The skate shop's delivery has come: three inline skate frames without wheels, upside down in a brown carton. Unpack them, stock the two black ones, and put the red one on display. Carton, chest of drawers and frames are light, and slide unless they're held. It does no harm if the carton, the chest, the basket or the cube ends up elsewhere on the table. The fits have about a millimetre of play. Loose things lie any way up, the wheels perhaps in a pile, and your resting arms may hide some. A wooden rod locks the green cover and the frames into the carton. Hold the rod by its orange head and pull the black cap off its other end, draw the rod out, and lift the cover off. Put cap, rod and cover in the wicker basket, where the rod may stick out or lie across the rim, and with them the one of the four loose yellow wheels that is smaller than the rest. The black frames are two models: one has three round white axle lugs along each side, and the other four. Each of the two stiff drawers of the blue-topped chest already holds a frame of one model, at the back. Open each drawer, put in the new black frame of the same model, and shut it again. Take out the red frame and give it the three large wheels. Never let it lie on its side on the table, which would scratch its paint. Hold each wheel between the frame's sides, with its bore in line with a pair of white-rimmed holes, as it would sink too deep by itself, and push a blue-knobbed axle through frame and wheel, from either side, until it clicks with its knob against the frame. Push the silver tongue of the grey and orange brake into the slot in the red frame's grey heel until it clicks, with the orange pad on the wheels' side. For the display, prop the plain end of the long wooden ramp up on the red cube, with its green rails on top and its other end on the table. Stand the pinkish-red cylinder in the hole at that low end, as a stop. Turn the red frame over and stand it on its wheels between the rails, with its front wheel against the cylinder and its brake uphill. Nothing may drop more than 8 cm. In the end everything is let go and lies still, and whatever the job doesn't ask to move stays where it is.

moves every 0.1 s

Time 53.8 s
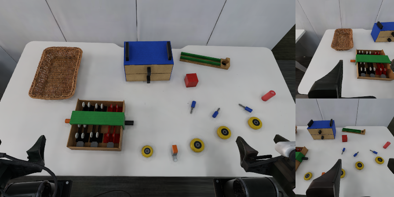C562 R577615284489546588599507508100 L423610281495549587600501506099

R493505503498494499460 L499505504496497496460
R486509506495488498460 L499509509493494492460
R472518512488477495460 L498519518485487483460
R460525517483469493475 L498526526479482476474
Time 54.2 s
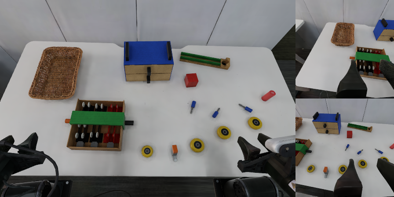C562 R571619286478555581597505523048 L421615284493559580599492515047

R453529520479464491488 L498529528479481475487
R450530520477464490500 L499527526482482477500
R446533522477464490500 L499530524484481480500
R443533524477466490500 L499535525484479482500
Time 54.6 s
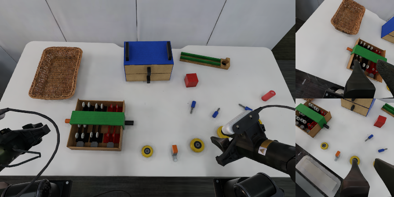C562 R556630289459576550582507557041 L421624291496575566590474536039

R441534528481467491500 L497545529481473481500
R436535530484467493500 L495553532478468481500
R433537530489468496500 L495557534476467479500
R432538531493470498500 L496558535476466479500
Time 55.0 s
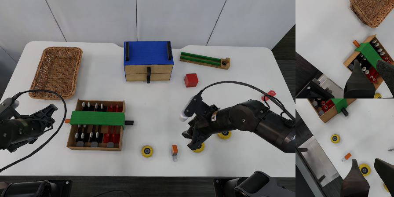C562 R534646298457590510554516583041 L418644300497593538562472574039

R432539531498473501500 L497556537477466478500
R431538531501475503500 L498556538478466478500
R431538531505476504500 L498556536477466478500
R431539531507478505500 L498554535477466479500
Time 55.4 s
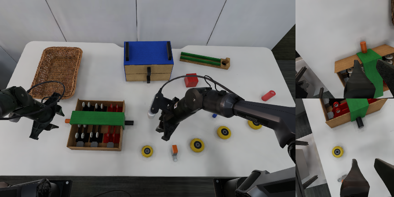C562 R512660307455589496527518594041 L417665311512599512523486596039

R433538531510479506500 L499543528482473483500
R434538531512481506500 L500532519486479486500
R446530526511485506500 L502517508491488491500
R458522520509489505500 L502507502495494495500
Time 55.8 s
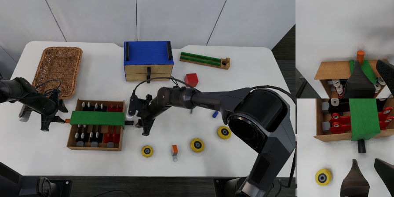C562 R492673315450587495507509599041 L417675317524597503500497600039

R476511512506494503500 L503502499497498498500
R487504506503497502500 L503501498498499498500
R494500503 L502501498
R495499502 L502501497
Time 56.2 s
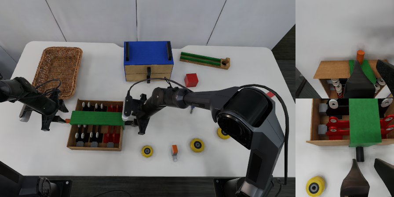C562 R488675317449586496503506600041 L417675317525597502499498600039

R496499502 L502501498
R496500502
R497500501
hold
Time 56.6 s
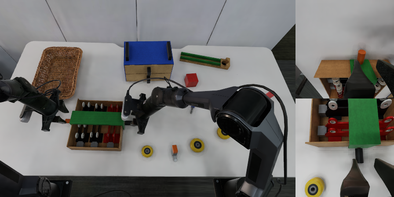C562 R488675317449586496503506600041 L417675317526597502499499600039

hold
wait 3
R497503499 L501505499
R493507498501499500500 L503510497500500501500
R491511498 L504515497
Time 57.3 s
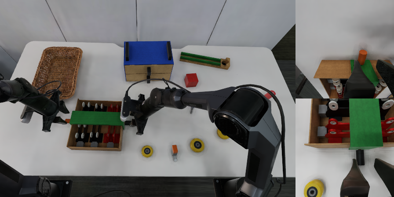C562 R486677317448586496502506600041 L418677316526597501498500600039

R491512498 L503517497
R492510499 L504515498
R494508499 L503512498
R495507500 L503511498
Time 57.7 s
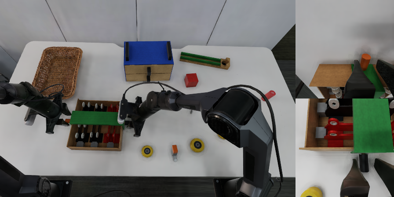C562 R484680316449586496501505600041 L419681316525597501497499600039

R496505500 L503509498
R496505501 L503509499
R496505500 L503509499
R497505500 L502508499
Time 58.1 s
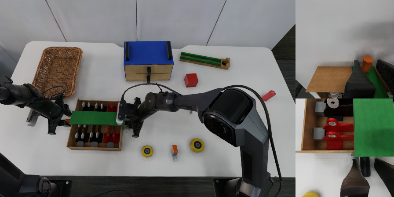C562 R482682316449586496501505600041 L419683316525597501497499600039

R498503500 L502506498
L501504498
L501503498
L501502498
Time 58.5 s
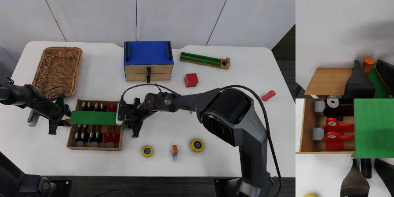C562 R482683316449586496501505600041 L419684316525597502497499600039

R501500500500499501460 L501502498500501501461
R500500500500499501460 L501502498500501501461
R501500500500500500475 L501502498500500501477
R502501500499501500482 L500501499500500501484
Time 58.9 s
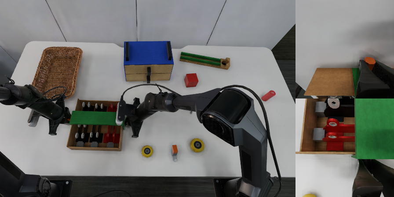C562 R482683316448585496500505600020 L419684316525597502498499600017

R502501500499501500482 L501501498499501501484
R502501500500500500482 L501501497499500500484
L501501498
L501501498
L501501498
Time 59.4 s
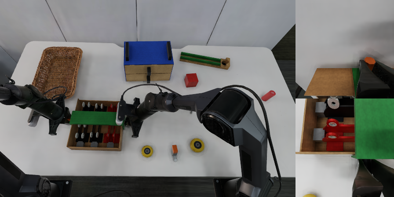C562 R482683316448585496501505600020 L419684316525597502498499600017

L501501498
hold
hold
R503500500 L499500499
R505501499 L498500499
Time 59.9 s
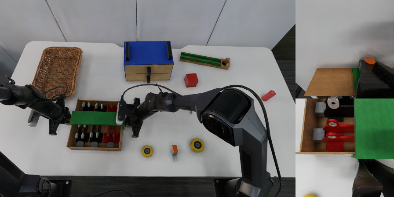C562 R482683316447585496501505600019 L419684316525597502498499600017

R515501499 L492501499
R525502498 L485501500
R534502498 L475500501
R542504501 L464500503
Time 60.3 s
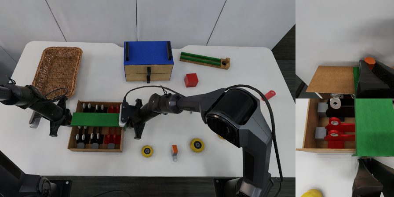C562 R484681314445584496499504600020 L422684312529595496498504600017

R539504505499501497490 L460499508503499503490
R538507509499503496490 L455499514507500506490
R538512511499504495490 L453499520510501509490
R540517513500504495490 L453499522511501510490
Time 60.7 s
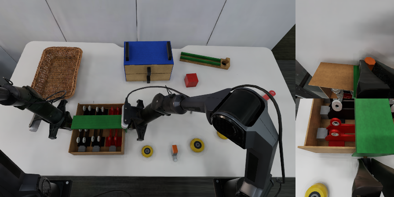C562 R485679312443582494496505600020 L423684309536593491497511599017

R540518513499505495490 L453500523512501511490
R539517514499505494490 L452500523512502512490
R538517514499505494490 L451500524512502512490
R537516514500505493490 L451500525513502512490
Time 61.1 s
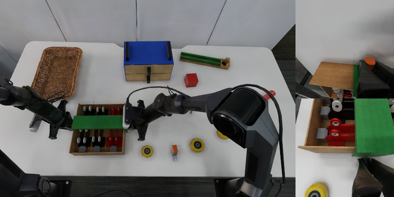C562 R485679312442581493495505600020 L424684309537593490497512599017

R537517514500505493490 L451500525513502512490
R537517514500505493490 L451500525513502512490
R537517514500505493490 L451500525513502512490
R537516514500505493490 L451500525513502512490
R537516514500505493490 L451500525513502512490
R537517514500505493490 L451500525513502513490
R537517514500505493490 L450500525513502513490
R537517514500505493490 L451500525513502512490
R537517514500505493490 L451500525513502512490
R537516514500505493490 L450500525513502513490
R537516514500505493490 L451500525513502513490
R500500500500500500490 L500500500500500500490
hold
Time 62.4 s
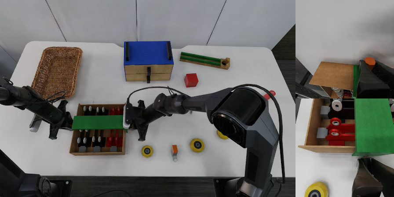C562 R486680312443582493496505600020 L424684309536593490497512599017

R504502502 L495500502
R503500502 L493499504
R503500503 L493499504
R503501502501501499490 L494500504504501503490
R502503502501501498490 L494500505506501505490
R501505500500503496490 L495499506509501508490
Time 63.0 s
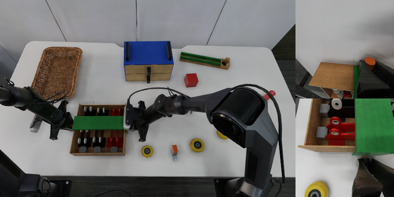C562 R487681311444583493496506600020 L424684308535593491497510599017

R500506499500504494490 L496499507512502511490
R499504500500504495490 L496500508512502510490
R498502501501503497490 L495500509510502508490
R498501501 L495500508507502505490
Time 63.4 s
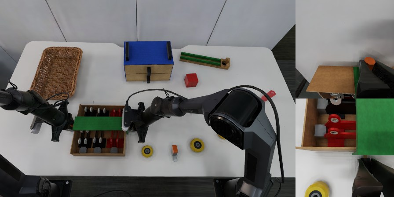C562 R487682311448585495497504600020 L424684309528596498497503600017

R498501501 L495500508505502504490
L496500508505502503490
R498501501 L496500508504501503490
R498501501 L495500508504502503490
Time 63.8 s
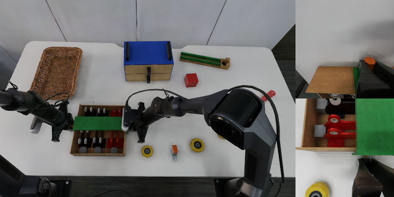C562 R487682311448585495498505600020 L424684309527596499497502600017

L496500507504501503490
L496500506503501502490
L497500505
L497500504
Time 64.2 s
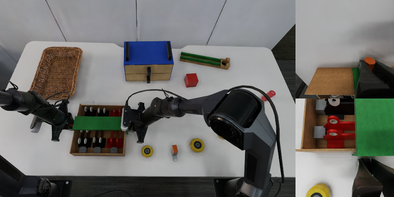C562 R487682311448585496500505600020 L424684310525597500498500600017

L498500503
L498500503
L498500503
L498500503
L498500503
L498500503
L498500503
L498500503
L498500502
L498500502
L498500502
L499500502
L499500502
L498500502
L498500502
L499500502
L499500502
R503500500 L498500502
R505500500 L496500502
R514501499 L490500502
R524501499 L483500502
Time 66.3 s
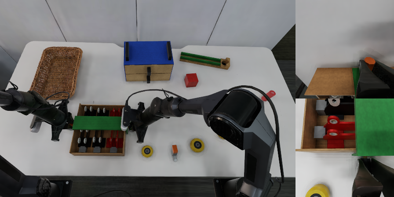C562 R486682311447585496500505600020 L423684310525597501499499600017

R536502498 L473500503
R546502499 L465500503
R535501498 L471500501
R517496497 L483500498
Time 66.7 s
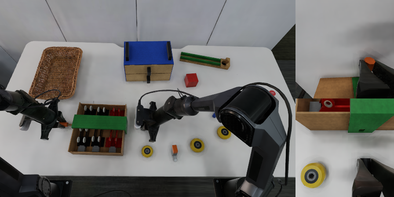C562 R499684313449586498502504600020 L412684312522598504501496600018

R507496501 L495500496497498497490
R503497506 L502500495497497496490
R501499508 L505500495496497496490
R499500508 L506500495496497496490
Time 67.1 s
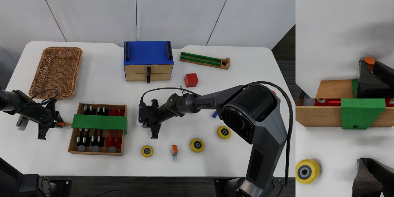C562 R500684317449586499502503600020 L410684312521598505501495600018

R498500502498498501490 L506500495496497496490
R499501497498498501490 L506500495496497496490
R499501495 L506500495497498496490
R499501494 L506499495497498497490
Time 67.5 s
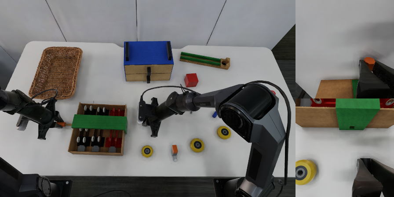C562 R500684318448586499502502600020 L410685312522597504500496600018

R499501494 L505499496498499498490
R499501494 L504499497
R499501494 L504499498
R499501495 L503499498
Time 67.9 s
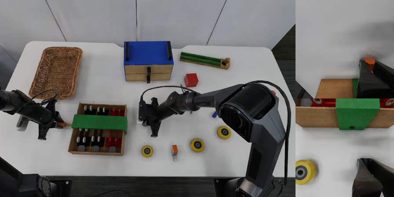C562 R500684318448585498501503600020 L411685311523597503499497600018

R499501495 L503499499
R500500495 L502499499
R500500496 L502499499
R501501497 L502499499
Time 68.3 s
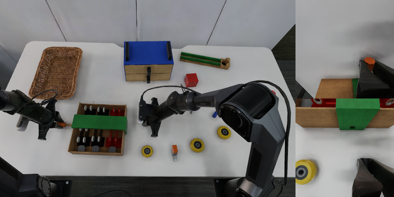C562 R500684318448585498501504600020 L411685311523597503499497600018

R501500497
R500500498
R501501498
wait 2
R500500499499500499514
R501500499499500499514
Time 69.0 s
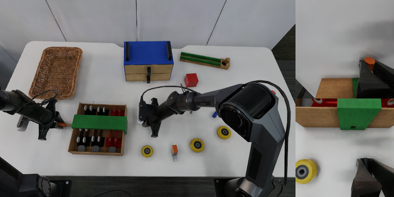C562 R500685317448586496501505600027 L411684311523597502499498600018

R500500499499500500511
R498497503
R498497503
R499497503
R502493501
R504488500501500500500
R503483499501500500540
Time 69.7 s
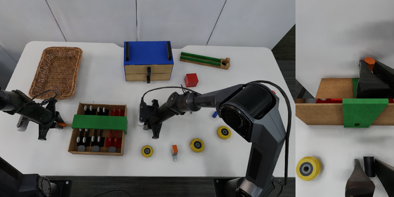C562 R502684315449586495500506600040 L411684311524597502499498600018

R499478501502500501540
R479467501502501504529
R461458499501502506510
R441452497502502509500
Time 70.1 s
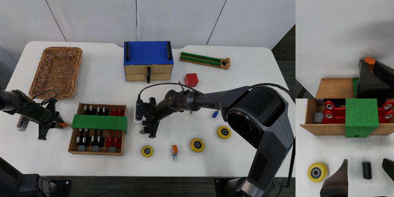C562 R495676314447585495501507600076 L411684311523597502499498600018

R431450496502501511500
R439464496502501510500
R451479498502502508500
R472491500501501504500
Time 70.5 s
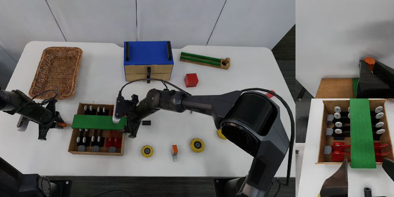C562 R478667311440580495500507600076 L411684311523597503499498600018

R485495503501502503500
R491493506502502503500
R493492506503501502500
R493492506503501502500
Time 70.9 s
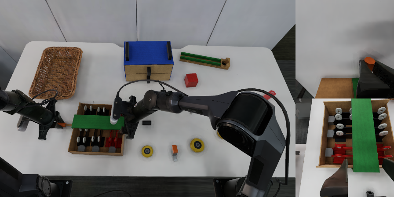C562 R476668310440580495501507600076 L411684311523597503499498600018

R493492506503501502500
R495494505502501502500
R497496504
R498497502
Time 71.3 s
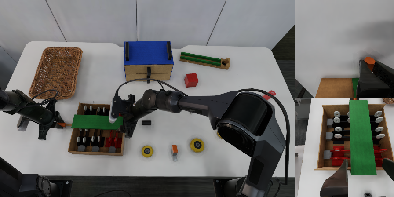C562 R475666312439579496501506600076 L411684311523597503499498600018

R499498501
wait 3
R496502499
R493506499500501501500
R491509499
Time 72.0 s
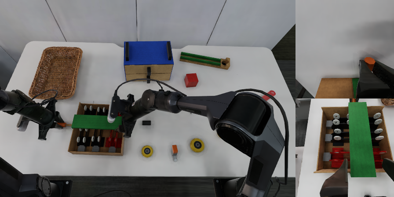C562 R473667312438579497503506600076 L411684311523597503499498600018

R492510499
R493510499
R493509500
R494508500
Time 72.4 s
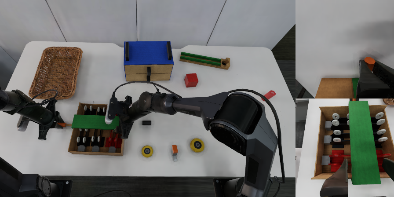C562 R471669312438578497503506600076 L411684311523597503499498600018

R495508500
R496507499
R497506499
R498504499
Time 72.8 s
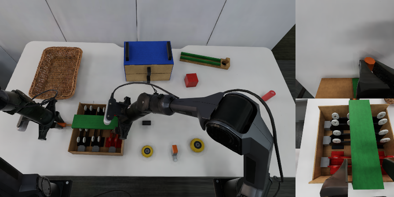C562 R470671312438578497503506600076 L411684311523597503499498600018

R499503499
R500502500
R500502500501500500460
R500502499500500500460
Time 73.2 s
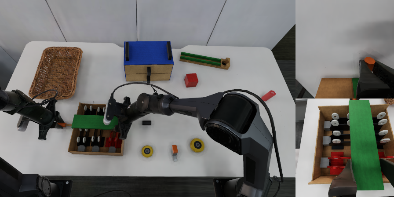C562 R470671312438578498503505600059 L411684311523597503499498600018

R500502499500500500460
R501502499500500500460
R501502499500500500460
R501502499500500500460
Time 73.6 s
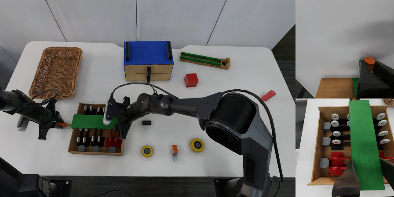C562 R469671312437578498503505600056 L411684311523597503499498600018

R502502499
R502502499
R502502499
R502502499
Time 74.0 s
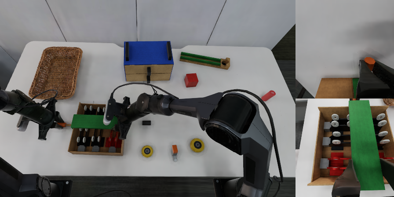C562 R469671312437578498503505600056 L411684311523597503499498600018

R501502499
R501502499
R501502499
R501502499
R501502499
R501502499
R501502499
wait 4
L496500500
L493500500
L485500500
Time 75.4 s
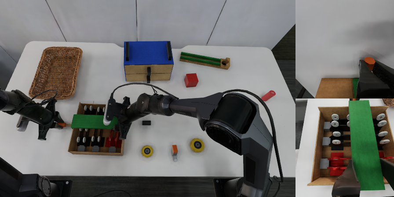C562 R469671312437578498503504600056 L410684311524597503498498600018

L478500501
L472500502
L469500502
L462500502
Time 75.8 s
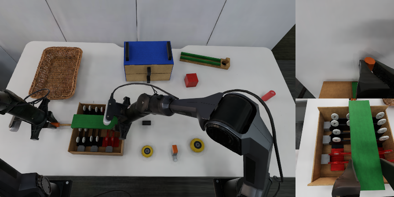C562 R469671312437578499503505600056 L403684311525597503497498600018

L455501503
L463501503
L461501503
L458501503
